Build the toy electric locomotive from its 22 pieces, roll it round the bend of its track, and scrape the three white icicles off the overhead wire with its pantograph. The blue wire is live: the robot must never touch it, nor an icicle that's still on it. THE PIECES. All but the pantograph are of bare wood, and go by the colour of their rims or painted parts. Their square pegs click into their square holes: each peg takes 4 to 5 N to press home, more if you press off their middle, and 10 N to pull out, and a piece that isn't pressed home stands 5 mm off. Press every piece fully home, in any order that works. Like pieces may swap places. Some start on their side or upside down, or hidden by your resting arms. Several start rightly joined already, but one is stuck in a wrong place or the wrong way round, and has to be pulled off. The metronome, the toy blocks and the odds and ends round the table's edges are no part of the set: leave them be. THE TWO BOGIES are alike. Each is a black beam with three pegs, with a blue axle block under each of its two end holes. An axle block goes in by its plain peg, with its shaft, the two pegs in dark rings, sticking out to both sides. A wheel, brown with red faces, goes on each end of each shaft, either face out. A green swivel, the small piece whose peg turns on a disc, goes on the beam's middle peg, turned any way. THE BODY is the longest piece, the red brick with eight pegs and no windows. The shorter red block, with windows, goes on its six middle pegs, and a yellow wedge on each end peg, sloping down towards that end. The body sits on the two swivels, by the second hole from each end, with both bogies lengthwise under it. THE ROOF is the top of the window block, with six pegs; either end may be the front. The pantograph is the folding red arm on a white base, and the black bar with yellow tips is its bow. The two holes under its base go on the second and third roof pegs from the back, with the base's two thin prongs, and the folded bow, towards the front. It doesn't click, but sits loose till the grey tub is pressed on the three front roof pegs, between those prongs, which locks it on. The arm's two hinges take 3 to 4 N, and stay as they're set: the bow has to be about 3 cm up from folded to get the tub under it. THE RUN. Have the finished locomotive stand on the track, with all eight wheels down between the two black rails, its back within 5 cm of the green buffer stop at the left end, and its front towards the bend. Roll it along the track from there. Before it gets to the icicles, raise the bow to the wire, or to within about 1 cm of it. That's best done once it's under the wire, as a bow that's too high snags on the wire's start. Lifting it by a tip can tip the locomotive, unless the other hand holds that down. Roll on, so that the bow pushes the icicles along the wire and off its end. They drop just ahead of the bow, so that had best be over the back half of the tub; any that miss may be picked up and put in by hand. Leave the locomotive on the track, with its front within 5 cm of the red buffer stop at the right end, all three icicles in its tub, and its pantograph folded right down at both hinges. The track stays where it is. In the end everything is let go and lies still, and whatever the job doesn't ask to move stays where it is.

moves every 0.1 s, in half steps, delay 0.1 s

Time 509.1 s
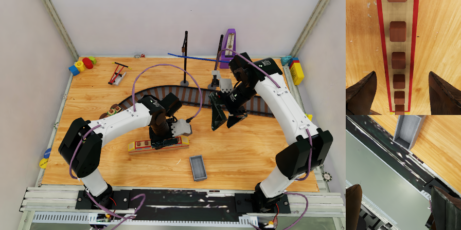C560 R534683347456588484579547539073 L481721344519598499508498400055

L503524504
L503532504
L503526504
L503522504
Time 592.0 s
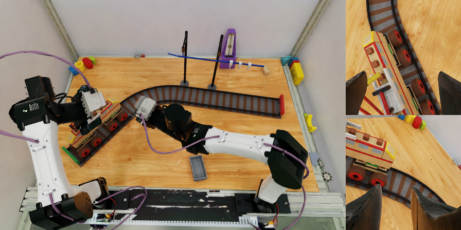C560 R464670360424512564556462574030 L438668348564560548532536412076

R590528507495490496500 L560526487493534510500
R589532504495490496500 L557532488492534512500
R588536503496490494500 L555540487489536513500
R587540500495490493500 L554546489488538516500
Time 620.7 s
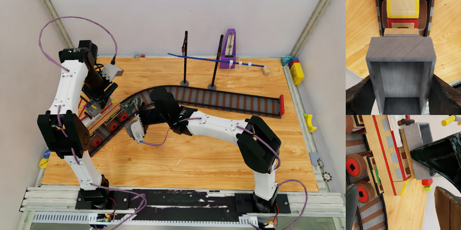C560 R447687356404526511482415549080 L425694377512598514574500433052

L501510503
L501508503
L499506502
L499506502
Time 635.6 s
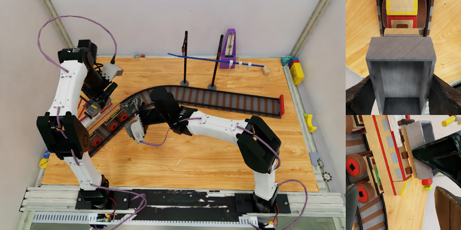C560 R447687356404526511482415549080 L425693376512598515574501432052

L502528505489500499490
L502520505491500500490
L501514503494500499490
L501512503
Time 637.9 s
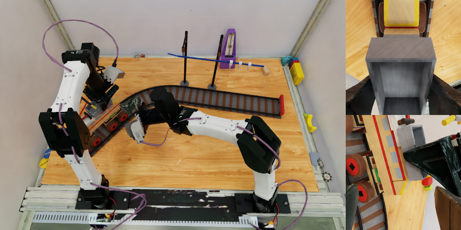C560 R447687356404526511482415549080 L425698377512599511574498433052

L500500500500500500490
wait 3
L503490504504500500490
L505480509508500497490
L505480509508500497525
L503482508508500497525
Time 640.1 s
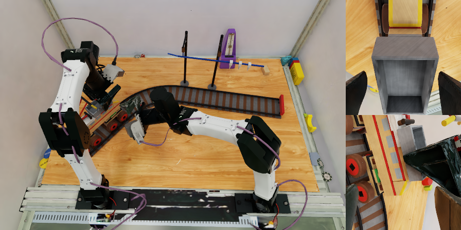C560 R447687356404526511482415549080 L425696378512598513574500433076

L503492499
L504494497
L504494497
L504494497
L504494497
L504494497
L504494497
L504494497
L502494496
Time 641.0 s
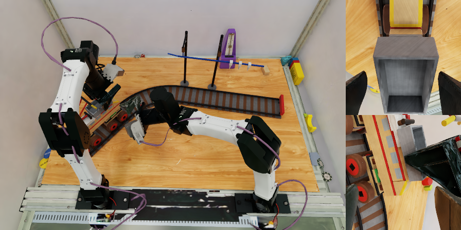C560 R447687356404526511482415549080 L426696378513598513574500433076

L502496496
L501494498
L501494498
L501494498
L501494498
L501494498
L499496497
L499496497
L500496496
R517500502500506500460 L502480496
R532498502497514501460 L499464497
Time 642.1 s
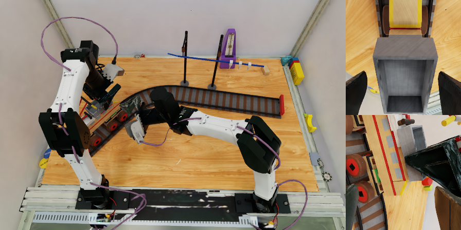C560 R447687356404526511482415549075 L426696378513598514574500433076

R558496504496524503461 L506440492509498500500
R579486508496534505488 L514430485512494499500
R590466511496540509492 L523430471518488495500
R595456515496544513500 L529418463525484494500
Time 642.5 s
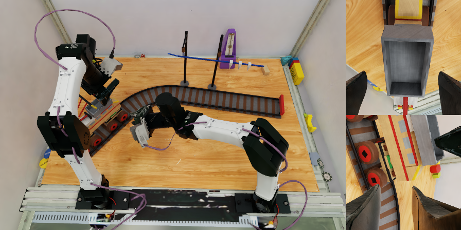C560 R454690356406530519484416552031 L427688379513597520575503434076

R587462518496542513500 L526420466528484494500
R590474522496544513500 L527422464530482493460
R592482525494546513500 L526430466529482490460
R587486523494544513500 L525444472527482491460
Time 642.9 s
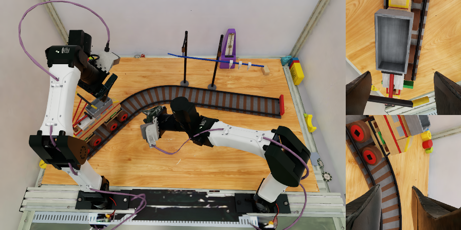C560 R466686356410527534496417555031 L431674373514592536579511440052

R591482523493544514500 L523444471529482487462
R594476522495546515500 L523442471529482485466
R590482522495544515500 L520450478529482487483
R594482522495546515500 L516450477529480485500
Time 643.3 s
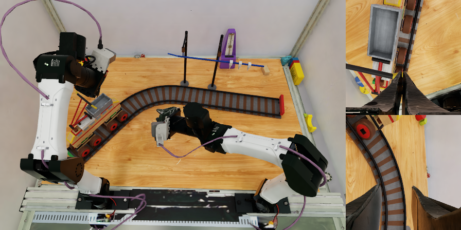C560 R479684358417525549509418557031 L435663366517584551584514448000

R599484522494546517500 L511452477529478483500
R592492521493544514500 L506460483526478484500
R597490521495544515500 L500466487524474483500
R598490519494546517500 L494474490522470482500
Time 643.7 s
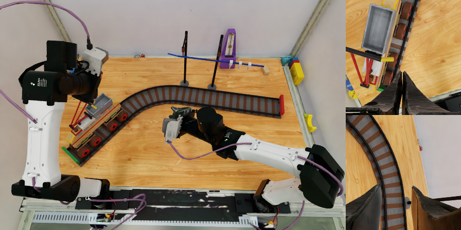C560 R491681360426522564524420555031 L438654359520575564589513457000

R592498516493542514500 L490482497517470484500
R597498516493544514500 L485486504517466484500
R601500516493546514500 L478490509515462483500
R596510514492542512500 L475498514512462484500
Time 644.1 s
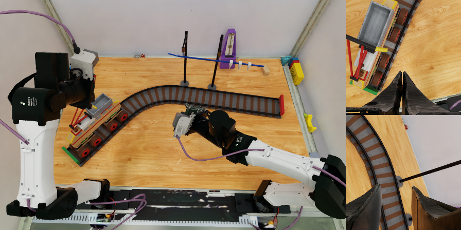C560 R503678362437517576539423550031 L438650353519567572594507468000

R601514512491544513500 L470500516512460484500
R603516513491544513500 L463504520512456484500
R595518511490542511500 L464506523510460485500
R599516511491542513500 L462508524510458485500
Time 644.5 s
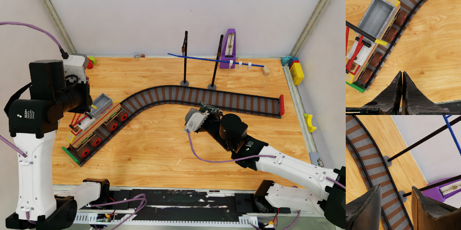C560 R516676364451513586553427542031 L435650351514563576599499483000

R602516510493544514500 L458510526510456485500
R594522508492540512500 L460514527509458487500
R597520507493542514500 L457516528507456486500
R598518508493542514500 L455518529507454486500
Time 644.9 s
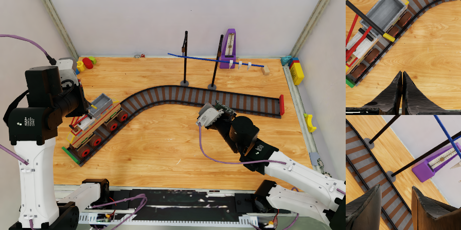C560 R529674365466510593566431532031 L432652350505561579600491500000

R592522507494538513500 L456518530506458487500
R597522507493540514500 L452522530506456487500
R598522506495540515500 L448522528508454488500
R587524505493538514500 L450522529507458490500
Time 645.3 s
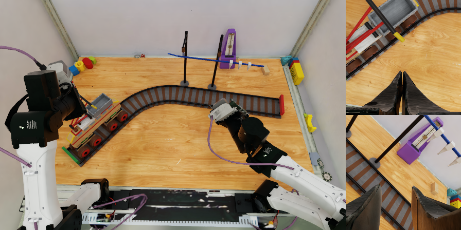C560 R542672367482508598575437519031 L427655351496561579597483517000

R592522503495538515500 L447524525507456490500
R594520504497540516500 L445526526507454490500
R588524503497536514500 L447526525506458492500
R591522505497538514500 L444528524506456492500
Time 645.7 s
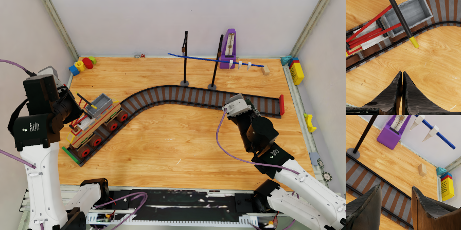C560 R556671368499506600582443504031 L422658351486561578591477535000

R590520507498536517500 L441530525507454490500
R583518507499534515500 L442528523506456492500
R578518523501530516500 L438534518507452490500
R568518538502526514500 L432538516507448490500
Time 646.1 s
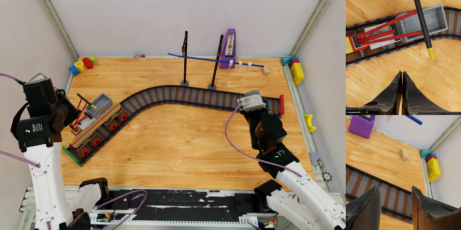C560 R570670370517505598585449488031 L416663352476563574581471550000

R550516556501518512500 L426546510508442488500
R527512567503506508500 L423548507508440488500
R502500550504496506500 L424548505510438489500
R494478530510494507500 L423548502512438490500
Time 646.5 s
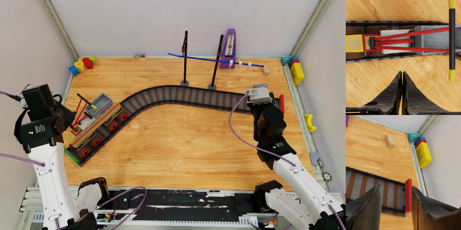C560 R580677377529511595584450480031 L409670351464565567564465568000

R491458513516494508500 L425548499514438489500
R493458510516496508500 L424548496514438489500
R496466509513498506500 L426550492514438489500
R496470507511498505500 L427552491514438489500
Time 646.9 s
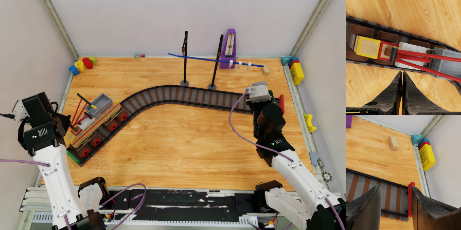C560 R579677379527510596585451481031 L401677349453566558540457581000

R496472507511498505500 L430556488514438489500
R497472505511498505500 L432556484517438488500
R497472505511500505500 L435556483519440489500
R497474505510500507500 L438558481520440487500
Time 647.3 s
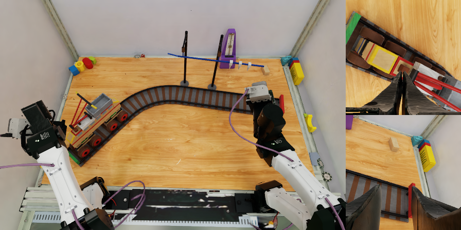C560 R579676379526509596585451482031 L393686346445569548513451586000

R499474506510500507500 L444560482522444486500
R499474506508500506500 L448562483523446485500
R499474506509500504500 L461562490528450480500
R499474506509500504500 L471562499529456477500
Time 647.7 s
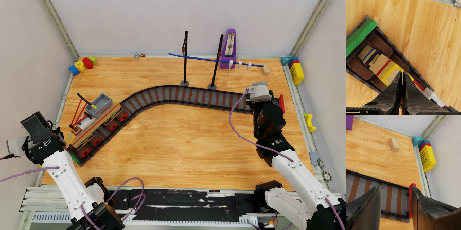C560 R579676379526509596586452481031 L387695341441571539486444581000

R499476506509500504500 L483560507534462472500
R499476506509500504500 L488560510536466471500
R499476506509500504500 L492558512536468471500
R499476506509500504500 L495552511534472472500
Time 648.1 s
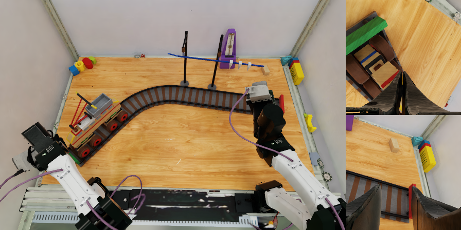C560 R579676379526509596586452481031 L386704340445574538462437568000

R499476506509500504500 L494540513528478478500
R500478504507500504500 L489534513520484486500
R500484504505500503500 L487530514514490494500
R499494502 L483528512507494499500
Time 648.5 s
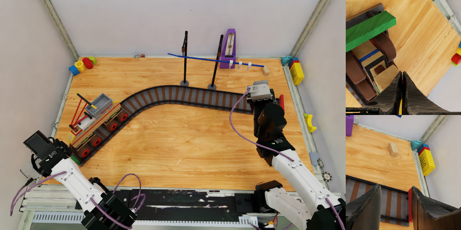C560 R579673380526506596586454480031 L386709340450576542448435556000

L480528508504494502500
L479528506502494501500
L479530506501494503500
L481530502
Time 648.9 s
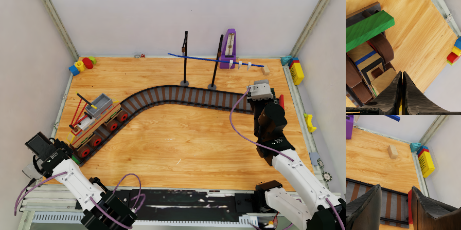C560 R579672380526506596586454479031 L386711342449574544448433552000

L484526501
L485520499
L485518499
L487518498
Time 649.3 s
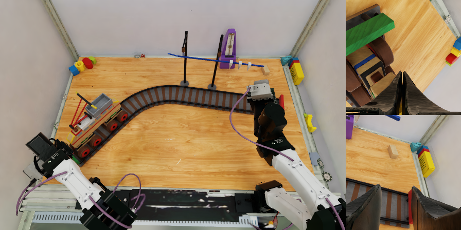C560 R579673380526506596586454479031 L385712342449573545448432552000

L487520498
L488520496
L488520496
L488520496
L488520496
L488520496
L488518496
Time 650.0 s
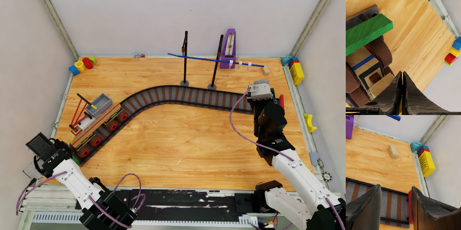C560 R579673380526506596586454479031 L385712343449573545447432551000

L491512496
L493504496
L495500497
L495500497
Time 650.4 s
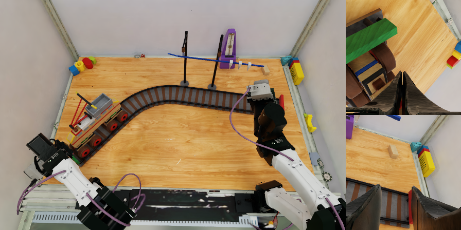C560 R579673380526506596586454479031 L384714343449574544447433552000

L495500496
L495500496
L495500496
L497500496
L497500496
L497500496
L497502496
L497502496
L497502496
L497502496
L497502496
L499504497
hold
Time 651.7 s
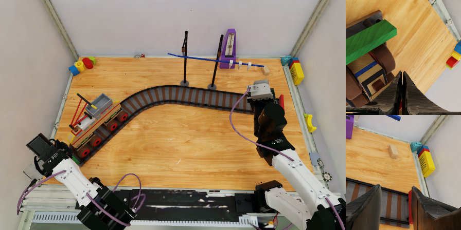C560 R579673380526506596586454479031 L384714342449574543447433551000

hold
hold
hold
hold
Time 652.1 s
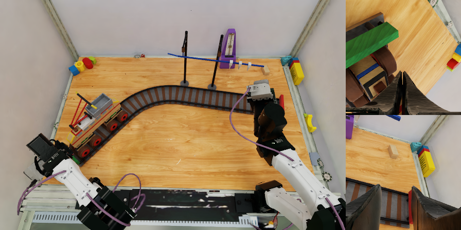C560 R579673380526506596586454479031 L384715342448574543447433552000

hold
L505500507499502502500
L509500513500504504500
L516500521501506507500
L518500522501508507500
L519498525502506510500
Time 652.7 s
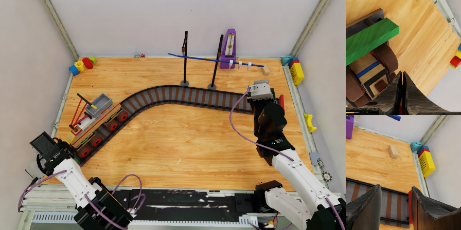C560 R579673380526506596586454479031 L386716344448574544449433554000

L518494527504506511500
L523494534505508513500
L526494537506510514500
L529494541505510516500
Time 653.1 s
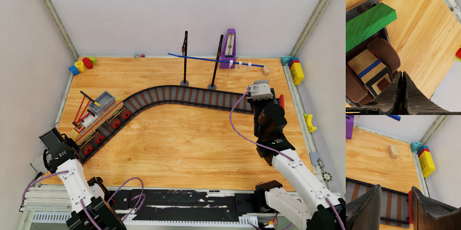C560 R579673380526506596586454479031 L390716348447571547456430557000

L532492545505510516500
L535490551508510515500
L536490558510510516500
L541490567513512515500
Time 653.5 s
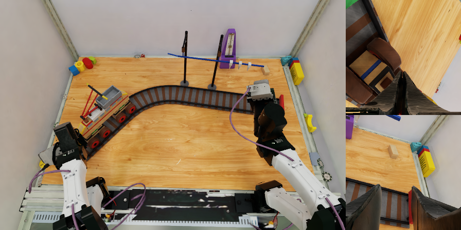C560 R579673380526506596586454479031 L397715355446566553468426559000

L544492573513514515500
L531490555513510511500
L531488560515508510500
L535486564518508509500
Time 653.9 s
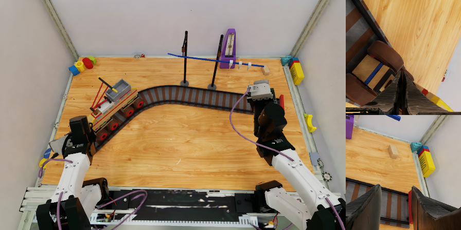C560 R579673380526506596586454479031 L404717364448561559478423560000

L531482555516506508500
L540478569520512505500
L539476575520514505500
L531472564520512505500
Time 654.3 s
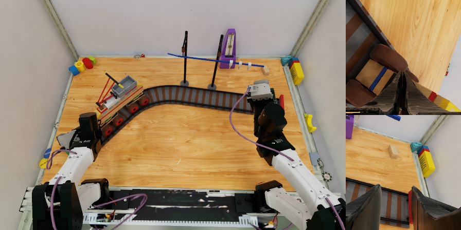C560 R579673380526506596586454479031 L409718371448558563484421560000

L540468578521514503500
L544460586521514503500
L539460579519512503500
L544458586519516503500
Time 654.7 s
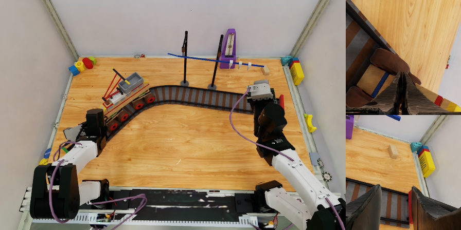C560 R579673380526506596586454479031 L414720379451555567489420558000

L545458589520518501500
L541460580517518502500
L550460589517522502500
L556462590515526501500
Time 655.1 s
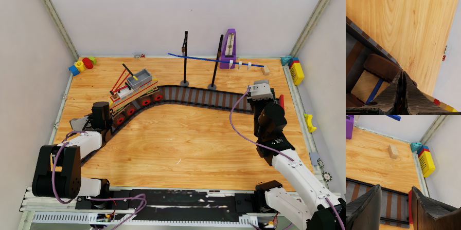C560 R579673380526506596586454479031 L419719388454553571493418556000

L553464582513524500500
L564462587512528499500
L569464585510530498500
L563466576510528498500
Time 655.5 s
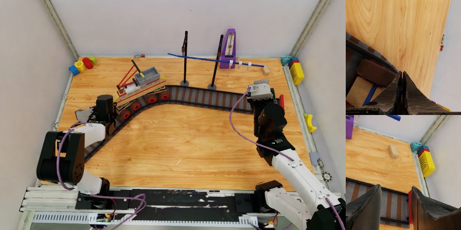C560 R579673380526506596586454479031 L424719397459551575498417555000

L574466576511532496500
L581470575512534495500
L574470567510532494500
L585470571511534492500
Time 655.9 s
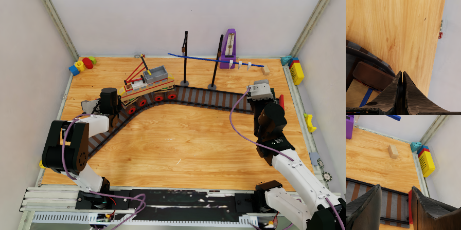C560 R579673380526506596586454479031 L431718406467551579502416555000

L593470568511536492500
L584472561510532494500
L597472561509536491500
L601472558508536488500
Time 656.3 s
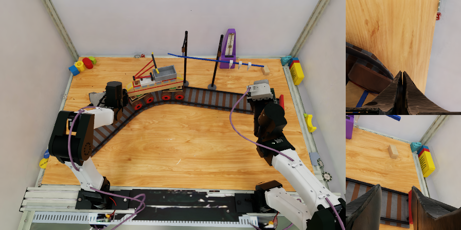C560 R579673380526506596586454479031 L439718414477551583505416553000

L592474549508534488500
L601476548508534488500
L609478542506534487500
L598478537505530489500
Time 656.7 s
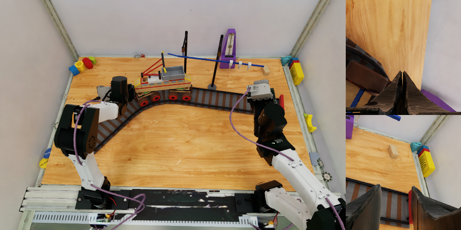C560 R579673380526506596586454479031 L449717421488550586507414551000

L608478533505530489500
L611480528504530488500
L593482524503526490500
L600484518501524489500
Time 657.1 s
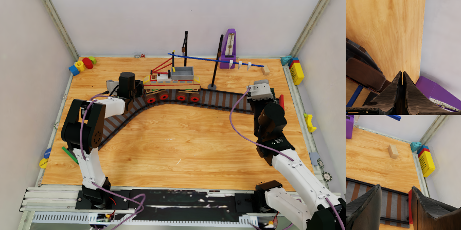C560 R579673380526506596586454479031 L460717426498549587509413549000

L600484514501522489500
L598486513502520492500
L603486508503522495500
L594486504504520495500
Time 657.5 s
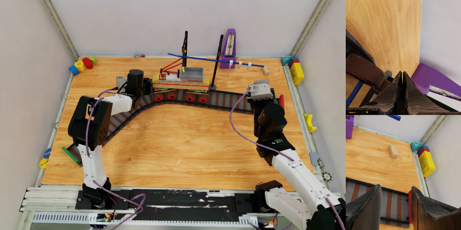C560 R579673380526506596586454479031 L471716428506548587511413548000

L585486499505518498500
L574488499505516498500
L566486501505514498500
L554484504505510498500
